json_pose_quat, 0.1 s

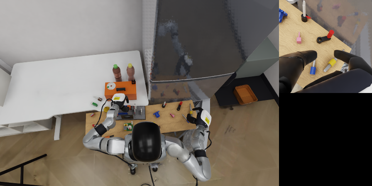R 247 -345 122, 66 36 -66, 63 -74 24, 35, tips -19 96 190, -19 145 197, -18 101 111, -38 101 107, -57 105 101. L 328 105 96, 6 -50 -87, 100 2 5, 30, tips 10 99 190, 12 144 195, 12 102 112, 31 108 109, 50 113 101. Camera -112 24 1120, 46 -1 -89, -3 -100 -1
{"right": {"position": [0.247, -0.345, 0.122], "rotation": [0.036, -0.836, -0.359, -0.412], "gripper": 0.035, "thumb": [-0.019, 0.096, 0.190], "index": [-0.019, 0.145, 0.197], "middle": [-0.018, 0.101, 0.111], "ring": [-0.038, 0.101, 0.107], "little": [-0.057, 0.105, 0.101]}, "left": {"position": [0.328, 0.105, 0.096], "rotation": [0.203, 0.680, 0.686, -0.161], "gripper": 0.030, "thumb": [0.010, 0.099, 0.190], "index": [0.012, 0.144, 0.195], "middle": [0.012, 0.102, 0.112], "ring": [0.031, 0.108, 0.109], "little": [0.050, 0.113, 0.101]}}

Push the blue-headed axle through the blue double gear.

{"right": {"position": [0.222, -0.352, 0.087], "rotation": [0.064, -0.864, -0.315, -0.388], "gripper": 0.032}, "left": {"position": [0.332, 0.125, 0.121], "rotation": [0.235, 0.664, 0.699, -0.123], "gripper": 0.037, "thumb": [0.010, 0.100, 0.190]}}
